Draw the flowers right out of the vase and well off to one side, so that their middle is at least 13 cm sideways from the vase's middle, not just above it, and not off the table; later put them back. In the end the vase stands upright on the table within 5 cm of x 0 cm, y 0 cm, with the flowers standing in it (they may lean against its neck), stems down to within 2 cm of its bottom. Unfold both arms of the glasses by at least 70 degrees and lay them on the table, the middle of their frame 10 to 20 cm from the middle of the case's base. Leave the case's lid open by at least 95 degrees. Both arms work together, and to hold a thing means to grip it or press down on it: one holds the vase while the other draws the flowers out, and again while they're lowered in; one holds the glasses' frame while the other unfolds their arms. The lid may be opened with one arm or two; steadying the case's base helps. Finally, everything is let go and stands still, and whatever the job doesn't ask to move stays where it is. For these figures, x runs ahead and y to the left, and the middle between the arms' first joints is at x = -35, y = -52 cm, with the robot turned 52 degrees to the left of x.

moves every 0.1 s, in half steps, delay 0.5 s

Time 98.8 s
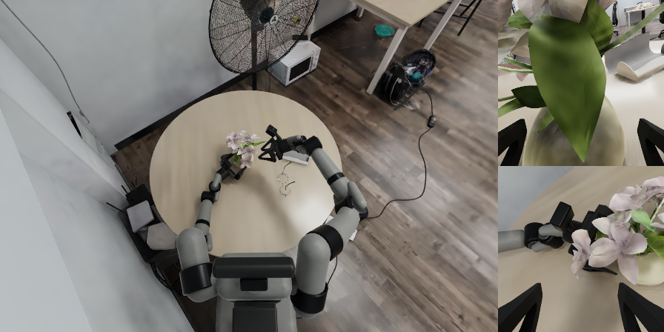C561 R509750406414551500522536591062e581708323 L485787420574497567566520427089e444758305

R491492496 L463492470
R491494496 L474498478
R491496496 L478494485
R494496497 L480488488
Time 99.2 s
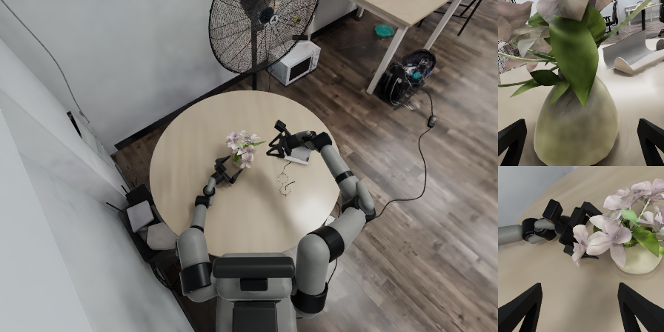C561 R516743407414551501523535591062e584704322 L479786414574497567566521428089e439760299

R496496497 L481490490
R496498497 L483492491
L487492493
L489490497
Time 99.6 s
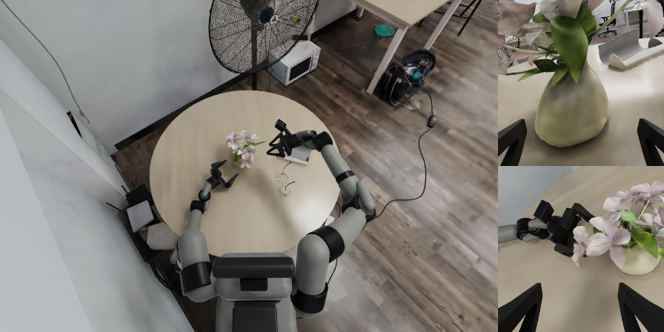C561 R516743407414551501522535591062e584704322 L474787409575498566565520427089e435761293

L489488497
L489488497
L489492497
L490492499
